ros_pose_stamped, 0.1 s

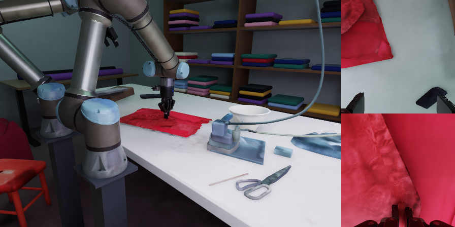R 492 -30 41, 0 0 -100, 98 19 0, 10. L 378 300 414, 47 3 -88, -4 100 1, 88. Camera -328 -879 411, 68 68 -29, 71 -71 0
right_pose: {position: {x: 0.4920, y: -0.0303, z: 0.0413}, orientation: {x: -0.637, y: -0.771, z: 0.000, w: 0.003}}
right_gripper: {position: 0.0095}
left_pose: {position: {x: 0.3783, y: 0.3004, z: 0.4137}, orientation: {x: -0.017, y: 0.970, z: 0.010, w: 0.243}}
left_gripper: {position: 0.0876}

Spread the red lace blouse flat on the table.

right_pose: {position: {x: 0.4911, y: -0.0305, z: 0.0590}, orientation: {x: -0.636, y: -0.772, z: -0.001, w: 0.003}}
right_gripper: {position: 0.0003}
